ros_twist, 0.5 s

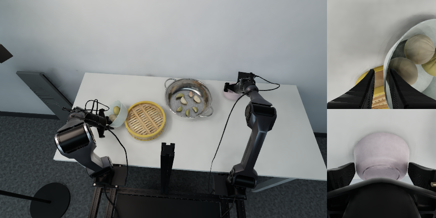R 546 -361 48, 49 -6 -87, 11 99 0, 98. L 228 324 77, 24 -38 -89, 97 19 18, 19. Camera -188 26 981, 52 3 -86, 8 -100 1

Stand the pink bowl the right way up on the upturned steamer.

right_twist: {linear: {x: 0.024, y: -0.003, z: -0.002}, angular: {x: 0.00, y: 0.00, z: 0.00}}
right_gripper: {position: 0.097}
left_twist: {linear: {x: 0.036, y: -0.053, z: 0.156}, angular: {x: -0.05, y: -0.27, z: -0.31}}
left_gripper: {position: 0.021}
